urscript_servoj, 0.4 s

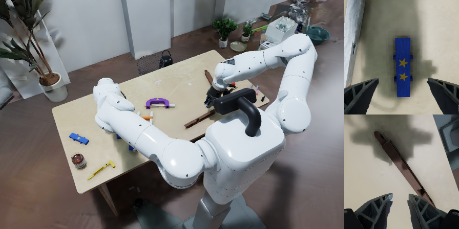R joints 28 -44 -57 -103 -101 -32 -19, 415 -180 103, 12 23 -97, -90 45 0, 21. L joints -8 -63 54 -49 53 -59 5, 537 302 69, 1 1 -100, 16 99 1, 66. Camera -277 364 1099, 56 -27 -78, -43 -90 0
servoj([0.4895, -0.7600, -0.9980, -1.8025, -1.7676, -0.5597, -0.3385]) # right
rq_move(188) # right
servoj([-0.1327, -1.0917, 0.9369, -0.8539, 0.9270, -1.0264, 0.0865]) # left
rq_move(40) # left

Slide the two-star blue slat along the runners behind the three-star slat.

rq_move(189) # right
servoj([-0.0521, -1.1255, 0.9382, -0.7587, 0.9633, -1.0162, 0.1570]) # left
rq_move(95) # left
